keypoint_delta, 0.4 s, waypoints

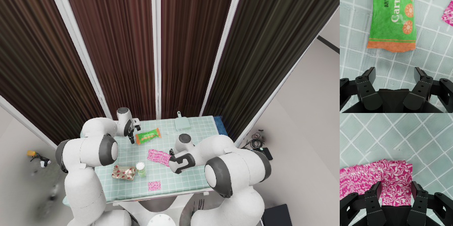R 76 1098 473, -8 100 4, 83 9 -56, 52. L -269 1093 641, 1 100 -2, 40 -3 -91, 68. Camera 1161, 2 77 64, 100 -2 0

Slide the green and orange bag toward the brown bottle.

R501444500504501498496500503 L501529500501500495497500504
